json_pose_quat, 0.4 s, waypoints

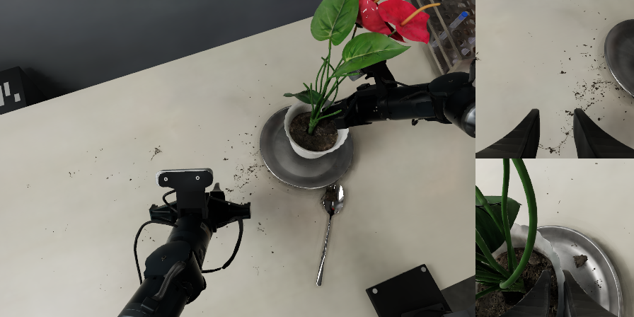R 436 -307 99, 51 50 -70, 33 -86 -38, 8. L 364 -20 111, 62 -35 -70, -38 -92 12, 27. Camera 155 4 749, 36 -14 -92, -37 -93 0
{"right": {"position": [0.436, -0.307, 0.099], "rotation": [0.241, -0.916, -0.099, -0.306], "gripper": 0.008}, "left": {"position": [0.364, -0.020, 0.111], "rotation": [0.128, 0.909, -0.157, 0.363], "gripper": 0.027}}

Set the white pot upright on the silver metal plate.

{"right": {"position": [0.437, -0.304, 0.105], "rotation": [0.240, -0.913, -0.111, -0.312], "gripper": 0.000}, "left": {"gripper": 0.028}}
